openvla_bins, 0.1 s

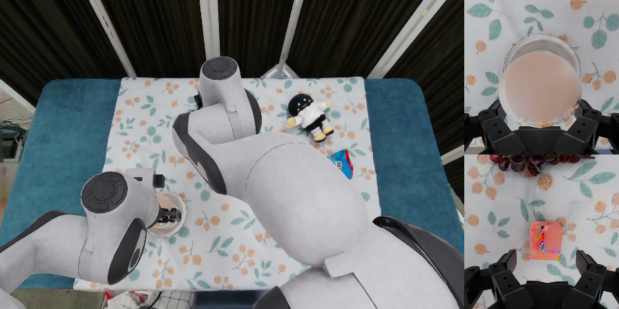R -24 -48 841, 0 37 93, 89 -42 16, 76. L -200 171 736, -1 35 94, 100 -1 1, 80. Camera 865, 0 -36 -93

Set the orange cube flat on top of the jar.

128 130 135 128 128 128 228 128 130 133 128 128 128 120
